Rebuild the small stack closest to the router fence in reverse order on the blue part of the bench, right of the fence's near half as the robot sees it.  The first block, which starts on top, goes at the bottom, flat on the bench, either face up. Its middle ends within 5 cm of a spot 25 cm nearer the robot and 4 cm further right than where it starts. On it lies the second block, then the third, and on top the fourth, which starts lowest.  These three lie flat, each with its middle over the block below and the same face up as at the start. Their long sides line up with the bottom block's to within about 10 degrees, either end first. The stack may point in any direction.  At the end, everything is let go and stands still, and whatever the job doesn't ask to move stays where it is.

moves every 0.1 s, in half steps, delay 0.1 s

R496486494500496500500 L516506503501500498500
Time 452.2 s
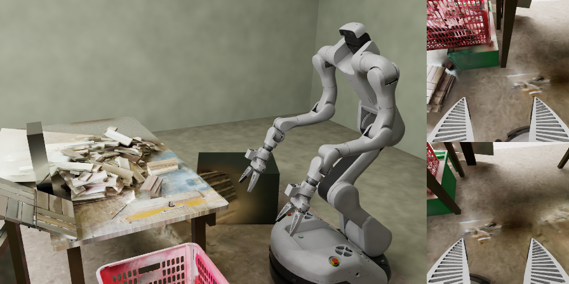C520 R541760770450585482468501595118e658656801 L582763665453587485468499595119e696656693 E500533

R489472488501492498500 L533512508501500496500
R479450476503484499495 L557520514503500492500
R468434470502480501495 L572526517503500491500
R462422470502478501493 L582530520504500489500
R460416469504476499495 L586530522504500489500
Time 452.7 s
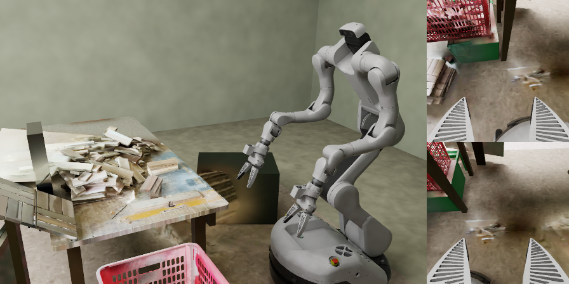C520 R538750765454586477457501590113e652656804 L593767668458590486468499595119e702655695 E500533

R457412466504474499492 L586530522504500489500
R457412466503476499495 L586530522504500489500
R456410468504476501493 L586530522504498489500
R457410470504476501495 L586530522504498489500
R469446487504486499500 L552518514503500492500
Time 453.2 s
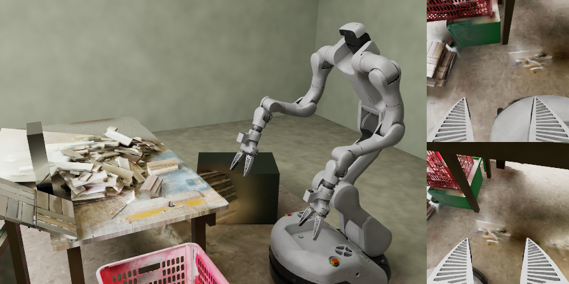C520 R531730754461587469438501579101e633655812 L613774673466593489468500595119e711652697 E500533

R461434497509484499495e368444587 L552518514503500492500
R450412491509478499495e353426575 L568522518503500492500
R437396486508474501492e350410559 L583528523506500489500
R425388491509476505495e363404539 L582528520506500489500
R422390485506480508493 L581530522504498489500
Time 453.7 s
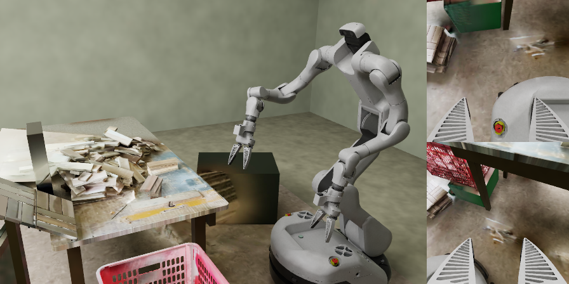C520 R528715746472589465424502565091e606642826 L630779677473596491468500595119e718650699 E500533

R433398474502478505495 L586532526504498489500
R445402468502476501492 L585530524505500491500
R438396472503478503495 L585530524505500491500
R443400469501480504494 L581528522504498489500
R447406471501482504500e439404493 L577528523504498489500
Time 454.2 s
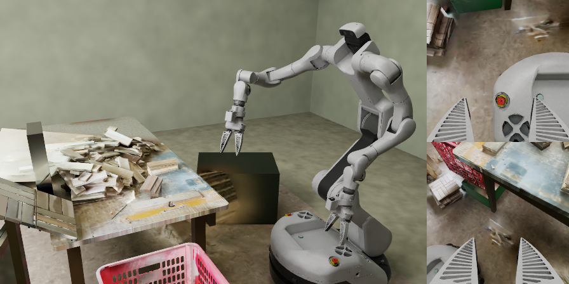C520 R518694739481591462412501547080e583622826 L650786682482598494468500595119e724646700 E500533

R457428477501488504500e455418497 L561522519503500492500
R458432481498494506500 L546516514504500495500
R476462489 L525508507
R489484496 L509502503
R496496499 L501500503
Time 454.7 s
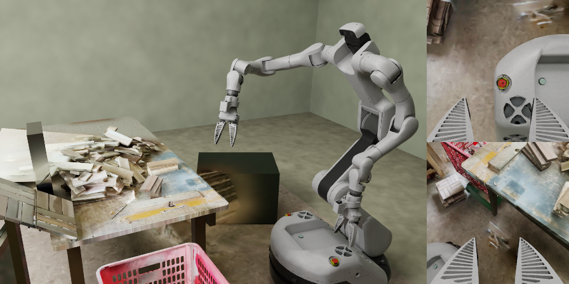C520 R511682734483591461408499539077e575608824 L661790685487599495468500595119e727645701 E500533

L501500504
hold
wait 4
B505499503
B509497505
B514496507
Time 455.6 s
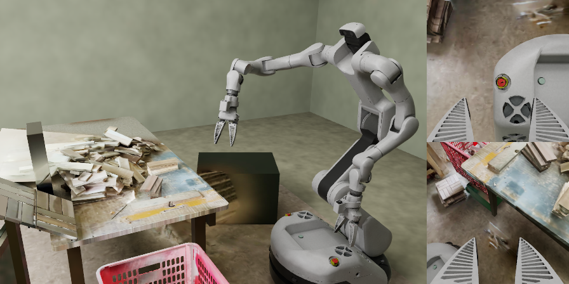C520 R511682734483591461408499539077e574607824 L661790686487599496467500594119e727645701 E500533

B518494508
B520494508
B521493508
B521493507
B521493507
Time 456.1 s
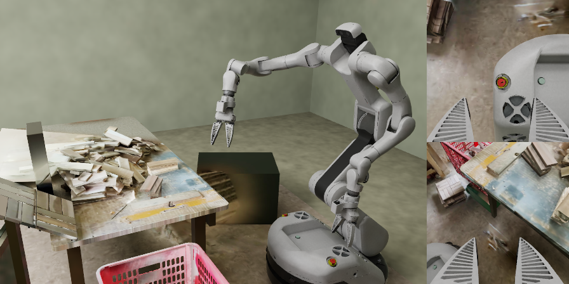C520 R506682730483590461407499537077e568607822 L658790685487599496465500594119e723645701 E500533

B521493507
B521493508
B521493508
B520493508
B520493508
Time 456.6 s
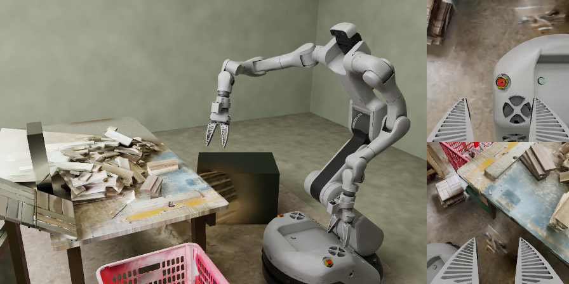C520 R500682727484590461406499535077e561607819 L653790685487599496464500593119e718645702 E500533

B520493507
B521493507
B521493507
B521493508
B521493508
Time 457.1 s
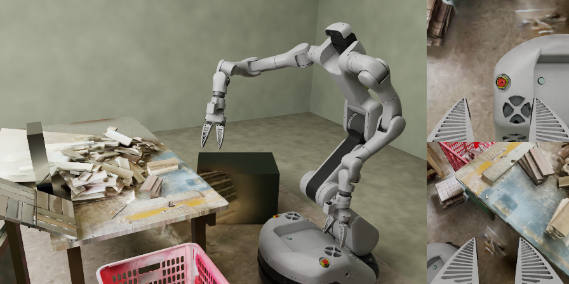C520 R495682724485590460406499534077e553607817 L648790684487599495462500592119e713645703 E500533

B521492508
B521492507
B521492507
B521493508
B520493508
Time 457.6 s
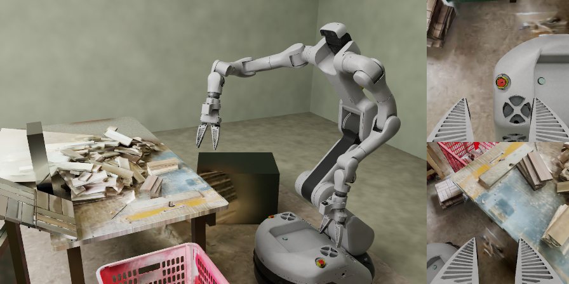C520 R489682720486590460405499532077e546607814 L643790683488599495460500592119e708645703 E500533

B520493508
B520493507
B521493507
B521493507
B521493507
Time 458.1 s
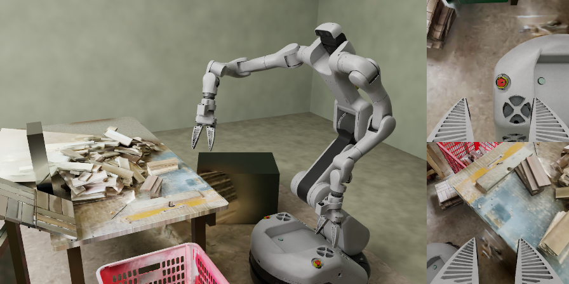C520 R483682716486590460405499530077e538607812 L638790683488599495458500591119e702645704 E500533

B521493508
B521493508
B520493508
B520493508
B520492507
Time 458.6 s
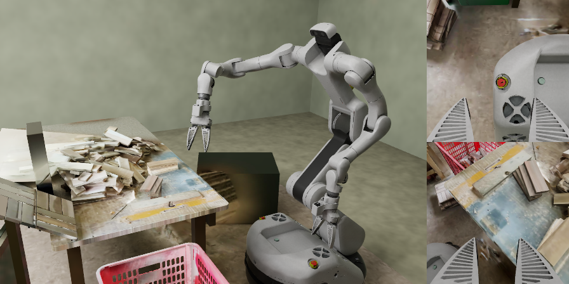C520 R478682712487590459404499528077e531607809 L633790682488599495457500590119e697645704 E500533

B521492507
B521492508
B521493508
B521493508
B521493508
